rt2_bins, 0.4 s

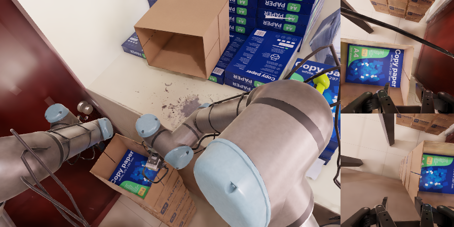R 431 118 -36, 4 -1 -100, 54 84 2, 58. L 599 440 -38, 5 -1 -100, 54 84 1, 57. Camera 3 -3 846, 60 6 -80, -19 -96 -22

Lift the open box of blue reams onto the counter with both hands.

0 129 142 115 128 129 123 88 134 130 115 128 130 123 90
